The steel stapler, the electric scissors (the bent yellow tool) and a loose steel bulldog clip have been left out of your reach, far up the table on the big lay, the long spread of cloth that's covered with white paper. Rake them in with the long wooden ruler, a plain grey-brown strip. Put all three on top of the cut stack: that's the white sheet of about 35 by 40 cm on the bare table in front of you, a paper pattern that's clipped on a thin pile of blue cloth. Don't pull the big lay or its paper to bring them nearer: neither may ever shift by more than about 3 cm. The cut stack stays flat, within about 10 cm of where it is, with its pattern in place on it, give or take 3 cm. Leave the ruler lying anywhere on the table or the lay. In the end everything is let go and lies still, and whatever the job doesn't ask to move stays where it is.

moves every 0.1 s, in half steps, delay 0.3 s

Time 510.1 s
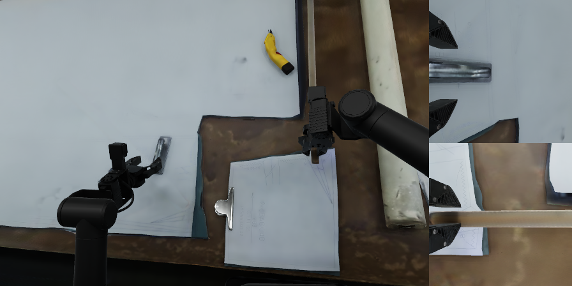C562 R530729345502600507599499489024e574639281 L390725350510572569599500485073e383679229

L502552528
L507572533
L510574539
L509556531
L507534521
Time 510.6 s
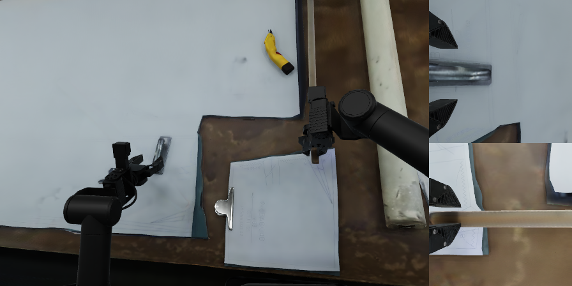C562 R530729345502600507599499489024e574639281 L389731354510572569599501485073e384680231

L504514512502502500460
L503504504500502500460
L500502500500500500460
L500500500500500500460
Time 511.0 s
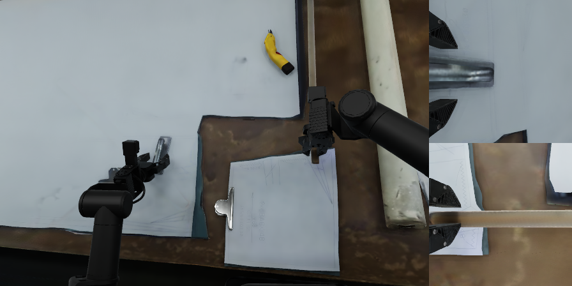C562 R530729345502600507599499489024e574639281 L390741360510572569599500485068e386681236

L500500500500500500467
L500500500500500500480
L500500500500500500480
L500500500500500500480
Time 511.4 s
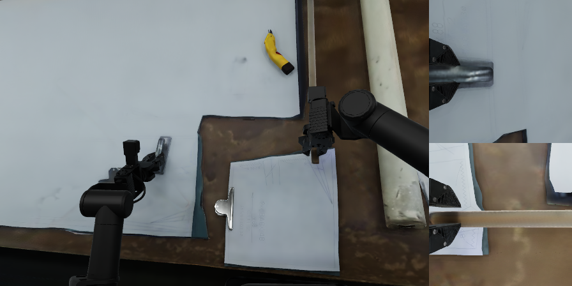C562 R530729345502600507599499489024e574639281 L391741360511572569599500484022e386681236

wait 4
L499472494
L498444488
L522414471502506500490
L546404453504512499490
L582440436504522501490
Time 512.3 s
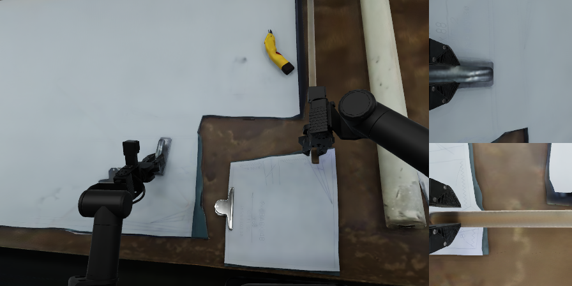C562 R530729345502600507599499489024e574639281 L391739358511573568599500484022e386681235

L601474427502526502490
L615498417500530500490
L616496419502528500490
L616496419502528500490
